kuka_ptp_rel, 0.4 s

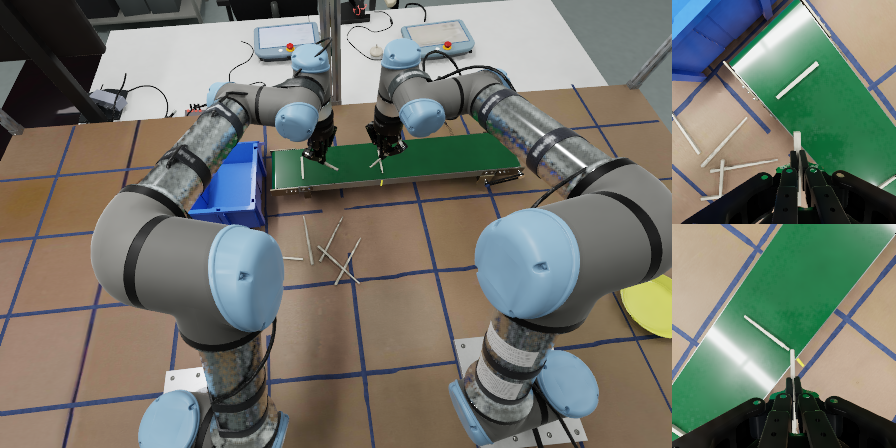R joints 100 -68 84 -108 -90 63, 613 -125 186, 0 0 -100, -78 -62 0, 4. L joints -107 -119 -76 -75 91 -68, 616 51 188, 0 0 -100, 78 -63 0, 6. Camera 9 54 946, 46 -3 -89, -10 -100 -2

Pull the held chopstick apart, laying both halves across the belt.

R: PTP_REL {A1 -0.92, A2 2.17, A3 -0.69, A4 -1.39, A5 0.33, A6 -12.37}
R: GRIP(0.0)
L: PTP_REL {A1 0.93, A2 -2.13, A3 0.85, A4 1.19, A5 0.15, A6 11.85}
L: GRIP(0.2)
